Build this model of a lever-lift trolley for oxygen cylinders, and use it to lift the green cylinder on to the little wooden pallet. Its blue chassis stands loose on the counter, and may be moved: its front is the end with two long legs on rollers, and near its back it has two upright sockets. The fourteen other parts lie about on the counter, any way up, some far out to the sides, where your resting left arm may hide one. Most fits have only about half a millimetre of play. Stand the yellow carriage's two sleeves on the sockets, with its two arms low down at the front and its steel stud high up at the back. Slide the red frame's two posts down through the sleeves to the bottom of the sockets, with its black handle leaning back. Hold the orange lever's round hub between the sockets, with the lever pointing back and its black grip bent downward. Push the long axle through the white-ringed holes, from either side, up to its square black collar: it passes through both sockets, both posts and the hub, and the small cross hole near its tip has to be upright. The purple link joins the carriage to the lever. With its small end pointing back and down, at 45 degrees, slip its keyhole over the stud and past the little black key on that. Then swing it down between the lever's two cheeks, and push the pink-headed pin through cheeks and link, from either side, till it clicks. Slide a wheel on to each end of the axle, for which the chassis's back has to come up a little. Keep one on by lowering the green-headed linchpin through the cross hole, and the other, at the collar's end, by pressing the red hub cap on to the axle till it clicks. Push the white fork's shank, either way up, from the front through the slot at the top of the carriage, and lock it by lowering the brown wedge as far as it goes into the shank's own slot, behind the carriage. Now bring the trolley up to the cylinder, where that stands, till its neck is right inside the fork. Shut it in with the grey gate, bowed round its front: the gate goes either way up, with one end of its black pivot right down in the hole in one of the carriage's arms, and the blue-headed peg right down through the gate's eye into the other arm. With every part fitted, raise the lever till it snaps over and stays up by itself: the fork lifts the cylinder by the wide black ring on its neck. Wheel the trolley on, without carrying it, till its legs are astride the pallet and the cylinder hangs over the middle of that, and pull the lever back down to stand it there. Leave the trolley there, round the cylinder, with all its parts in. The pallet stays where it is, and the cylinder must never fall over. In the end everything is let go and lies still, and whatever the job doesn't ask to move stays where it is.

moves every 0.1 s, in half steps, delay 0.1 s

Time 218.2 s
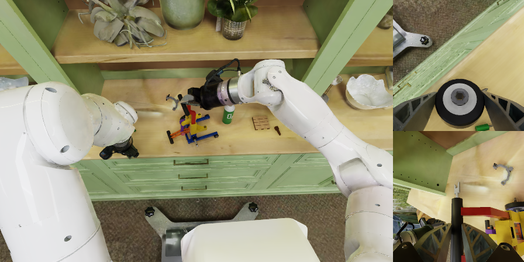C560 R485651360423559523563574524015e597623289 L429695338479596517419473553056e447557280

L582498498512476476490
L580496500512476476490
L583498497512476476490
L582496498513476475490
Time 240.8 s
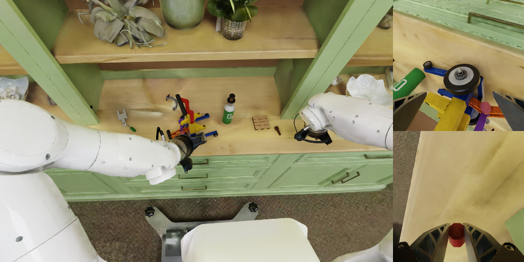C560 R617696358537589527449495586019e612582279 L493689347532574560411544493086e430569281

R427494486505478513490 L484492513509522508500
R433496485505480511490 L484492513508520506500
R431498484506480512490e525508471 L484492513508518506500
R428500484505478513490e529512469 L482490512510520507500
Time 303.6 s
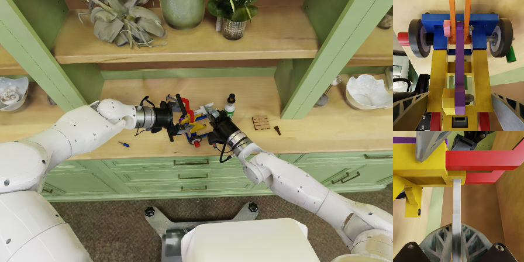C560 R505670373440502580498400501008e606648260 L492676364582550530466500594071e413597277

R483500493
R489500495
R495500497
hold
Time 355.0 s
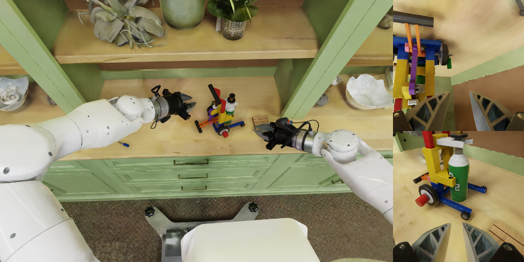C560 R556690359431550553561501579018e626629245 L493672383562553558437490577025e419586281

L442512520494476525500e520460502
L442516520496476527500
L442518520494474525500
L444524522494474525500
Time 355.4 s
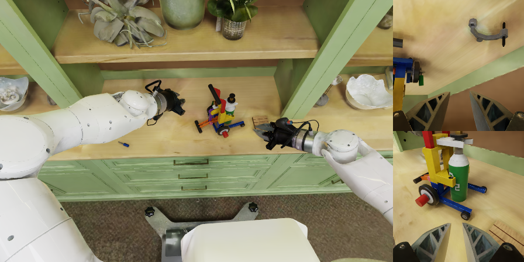C560 R556690359431550553561501579018e626629245 L480675388536566566424479562025e423580282

L442524523494476525500
L445530520496478524500
L453532518496480519500
L462534510496484517500
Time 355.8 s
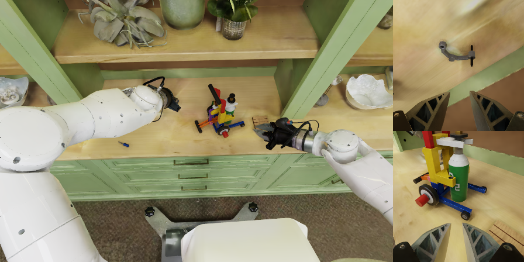C560 R556690359431550553561501579018e626629245 L470678393516571568420469551025e428579284

L475528514498490510500
L488526514498496506500
L492524511
L494520508498498503500
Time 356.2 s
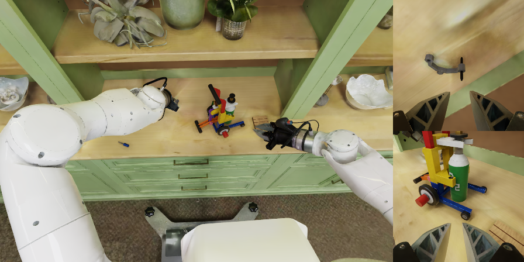C560 R556690359431550553561501579018e626629245 L466683396507573568419464546025e433582288

L493518507
L494516508
L494516508499498502500
L497514508e516506509
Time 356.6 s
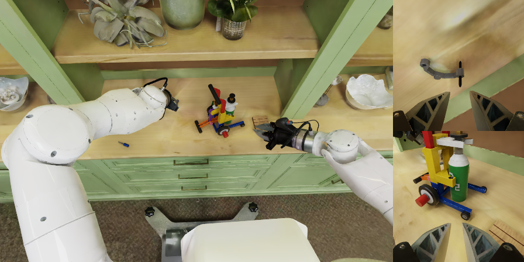C560 R556690359431550553561501579018e626629245 L465686399505573568418464545025e435584289

L499510504
L493508500
L490508498
L493508495
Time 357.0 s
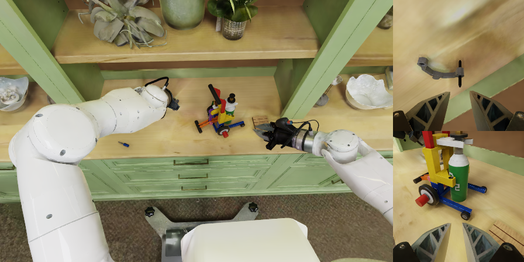C560 R556690359431550553561501579018e626629245 L466687399505573568418464545025e436584290

L492508497
L492506497
L493506495
L493506495
L493506495
L492506497
L492506497
L494504498
L496504499
L496504499
L496502499
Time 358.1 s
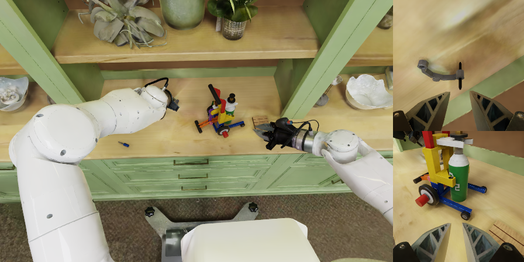C560 R556690359431550553561501579018e626629245 L465687399505573568418464545025e436585290

L497502498
hold
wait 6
L501512513
L503522524
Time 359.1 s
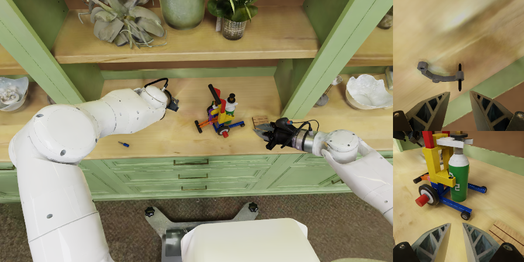C560 R556690359431550553561501579018e626629245 L465688400504573568418463545025e437585290

L504528525
L506524519
L507518515
L508514513
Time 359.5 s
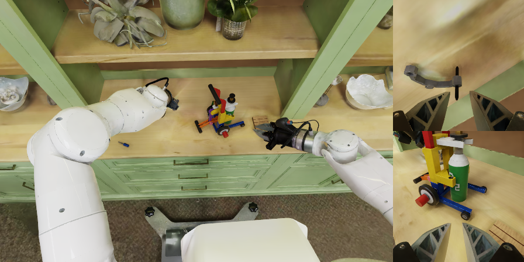C560 R556690359431550553561501579018e626629245 L464693404504574568419463545025e440590293

L509512511
L509508508
L510508507
L509508508
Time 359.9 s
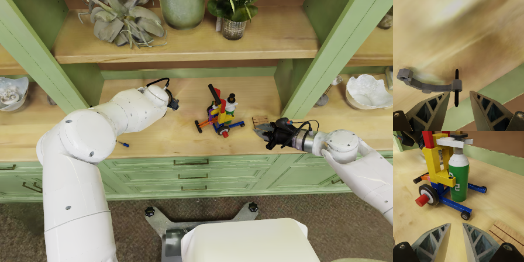C560 R556690359431550553561501579018e626629245 L464694406504574568419463545025e442593293

L509510508
L508506506500500500475
L510502502500500500475
L509500501501500498488
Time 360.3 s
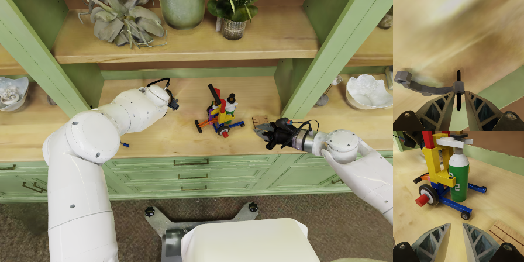C560 R556690359431550553561501579018e626629245 L464696407503574568419462545005e443595294

L509500501
L507500500
L507500500
L509500501
L509500501
L509500501
L510500500
L510500500
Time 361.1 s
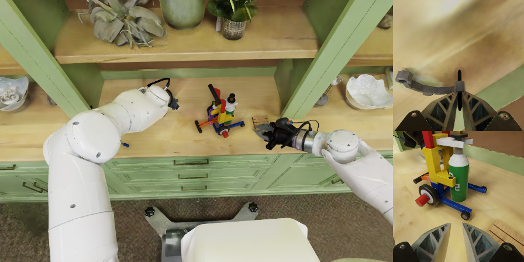C560 R556690359431550553561501579018e626629245 L465696407503573568419462544004e443595294

L506500499
L506500499
L506500499
L506500499
L506500499
L504500501
hold
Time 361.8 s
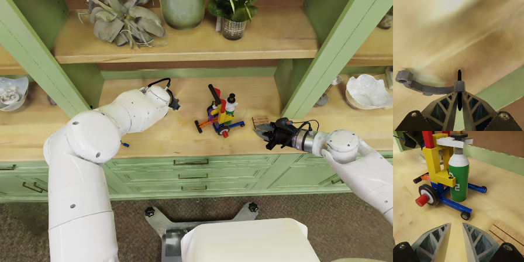C560 R556690359431550553561501579018e626629245 L465696407504573568419463545004e442594294

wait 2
R487498498513494492500 L502474497
R472496495524488483500 L505448493501500496497
R462496488527486482500 L513442478504498481497
R462496488527486482500 L519458455505498472497
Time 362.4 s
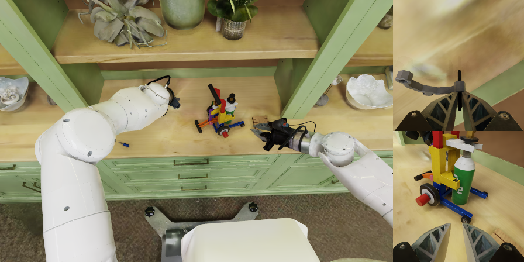C560 R552689359433549556556483581018e626628245 L467688405508572569416467544004e438590292

R462498488527486482500 L522482437503498468497
R460496487527486482500 L522488437504498466497
R462496488525486481500 L521492439504498466497
R462496488525484481500 L521494439504498466497
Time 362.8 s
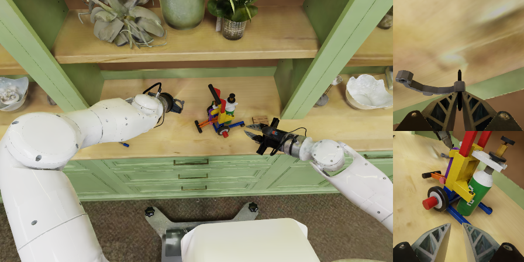C560 R545688357434547559543459580018e627628244 L473686392524566571411487543004e426587285

R461494490527486482500 L522496440504500466497
R460492491529486483500 L522498440504500466497e457508470
R458494487527486482500 L522504437501498467497e463514472
R462496488527486482500 L515512433500498468497
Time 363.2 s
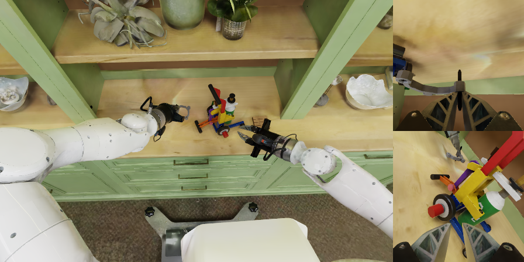C560 R539687356435544562528438573018e626629244 L479684381540555573410508543004e416589279

R461494490526486484500 L515512433501498467497
R461494490526486484500 L518514432501500467497
R460492491527486482500 L520510433503500468497
R460494491527486482500 L519508435502498470497
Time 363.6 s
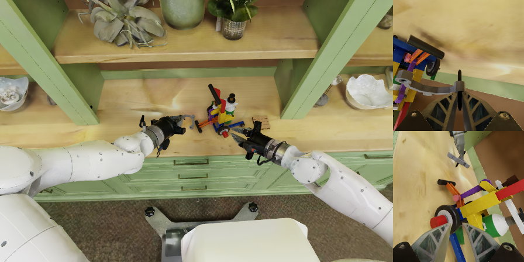C560 R531686354434540564511421561018e625631244 L483684368551541575414529543004e409595273

R460492491527486482500 L511508459498500482497
R462494491527486482500 L502506487
R462492491527486482500 L498496503
R462494491527486482500
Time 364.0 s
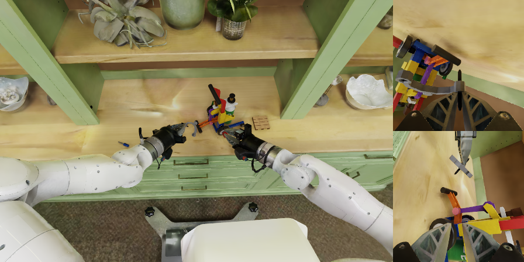C560 R524685353433536565494410544018e623634246 L485685363555538575417536543004e407598271

R461492493527486482500
R461494493527488482500
R461492493529488483500
R461492490526486484500
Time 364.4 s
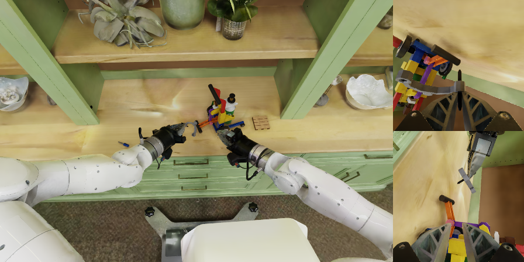C560 R517683351432532566478405523018e622636247 L484686363555538575417536542004e407598271

R462494491527486482500
R463492494527486482500
R464494492523488484500
R473496496522490486500
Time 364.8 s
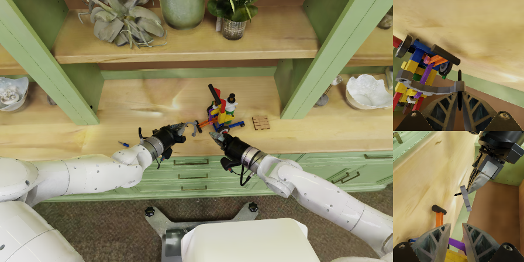C560 R510682350429528565464407502018e620638249 L484685363555538575417536543005e407598271

R476498496517492490500
R488500499509496494500
R491498499506496495500
R488498499509496494500
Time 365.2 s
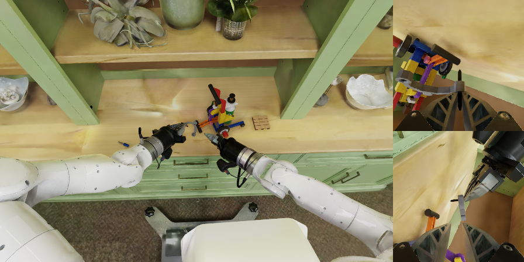C560 R507681349428527564459409492018e618639251 L484685363555538575417536543005e407598271

R485500497510496492500
R485500497510496492500
R487498498510494492500
R491498499508496496500
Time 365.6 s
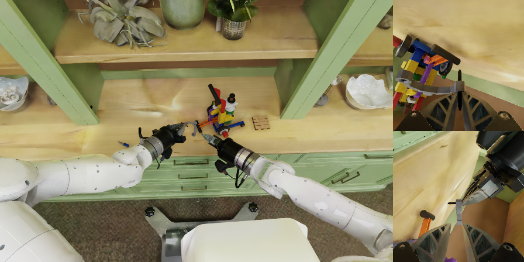C560 R504681348427526564454413483018e618640251 L484685363555538575417536543005e407598271

hold
hold
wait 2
R486506512
R477508523498498499500
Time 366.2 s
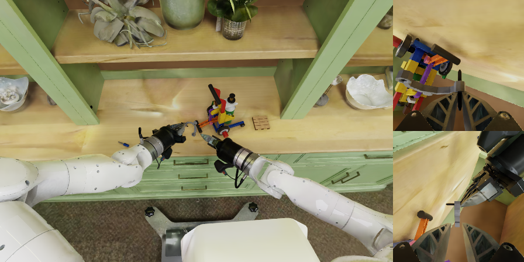C560 R503681349427525564454413481018e617641252 L484685363555538575417536543005e407598271

R475508522
R490502515
R489504509
R488506511
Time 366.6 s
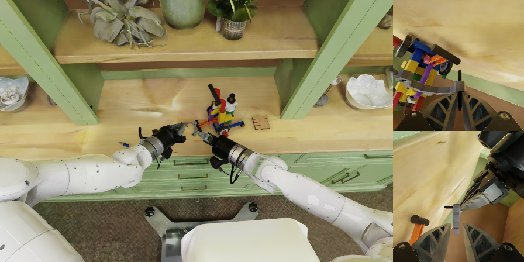C560 R499682353427526563454413482018e613644255 L484685363555538575417536543005e407598271

R488506511
R490506510
R493504507
R493502507
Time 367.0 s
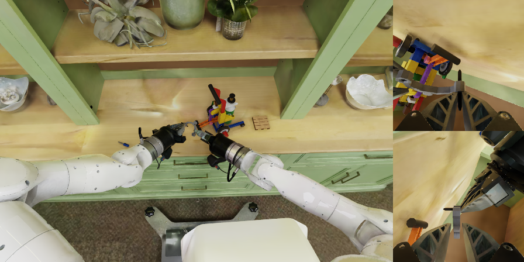C560 R497683354427526563454413482018e611645257 L484685363555538575417536543005e407598271

R492504509
R492504509
R495504504
R499502502500500497482
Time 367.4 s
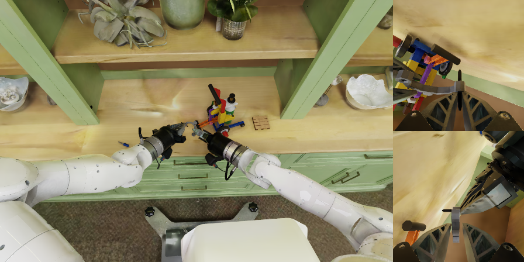C560 R495683356427526563454413482018e610646258 L484685363555538575417536543005e407598271

R500502500500500497482
R498500499500498500493
R498500499500498500493
R498500499500500500493
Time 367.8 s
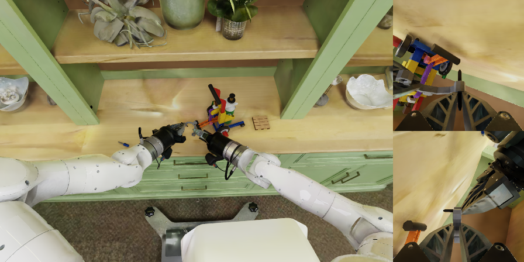C560 R495684356427526563453414482008e609646258 L484685363555538575417536542005e407598271

hold
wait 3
L501500498500500500514
L501500498500500500511
L500500500500500500508
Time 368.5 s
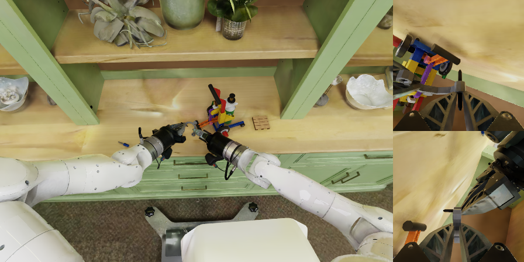C560 R495684356427526563453414482008e609646258 L485685363555538575417536543014e407598270

L499500502
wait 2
L489494485
L479488474
L480496476
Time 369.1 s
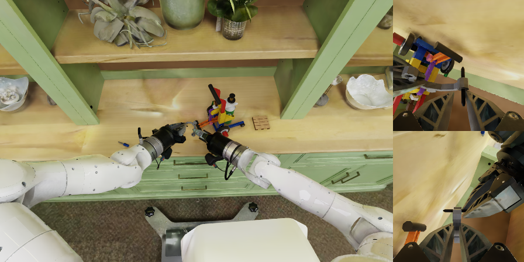C560 R495684356427526563453413482008e609646258 L483683361555537575417536543015e405597269

L482500477
L483500476
L480502479
L485502483
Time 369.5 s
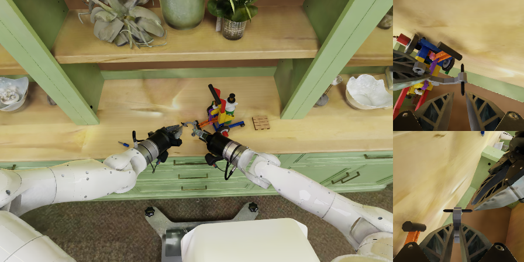C560 R495684356427526563453413482008e609646258 L481681358555537575417536543015e402596264

L487502484
L487502484
L487502484
L487502484
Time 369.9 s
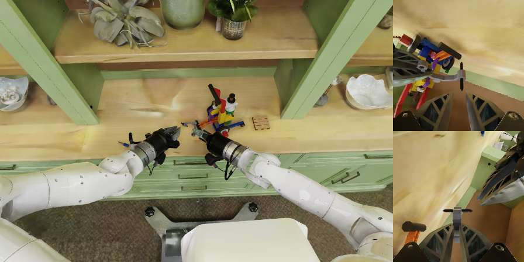C560 R495684356427526563453413482008e609646258 L479680355555537575417536543015e401595261

L490506486
L494506491
L497508493
L496508495
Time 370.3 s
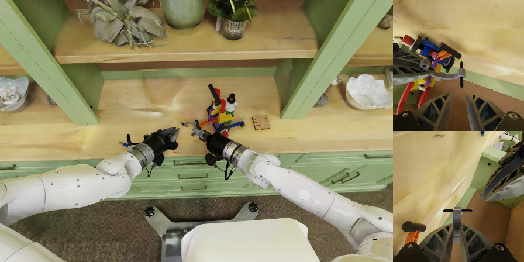C560 R495684356427526563453413482008e609646258 L478680354555537575417536543015e400595260

L496508495
L496508495
L496508495
L496508495
L498506496
L498504499
hold
